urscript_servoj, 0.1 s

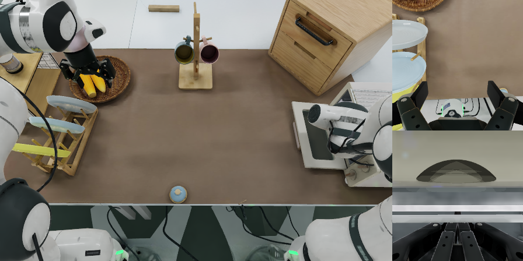R joints -19 12 3 -139 -89 119 -32, 444 -700 49, -1 -90 -43, 100 -1 0, 0. L joints 1 -11 -6 -108 -2 92 -1, 477 352 303, -8 -4 -100, -2 -100 4, 88. Camera -42 42 949, 48 -1 -88, -1 -100 1
servoj([-0.3311, 0.2026, 0.0521, -2.4231, -1.5471, 2.0738, -0.5637]) # right
rq_move(254) # right
servoj([0.0147, -0.1869, -0.1020, -1.8827, -0.0434, 1.6112, -0.0225]) # left
rq_move(0) # left

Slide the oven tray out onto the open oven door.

servoj([-0.3208, 0.1572, 0.0718, -2.4659, -1.4898, 2.0909, -0.5840]) # right
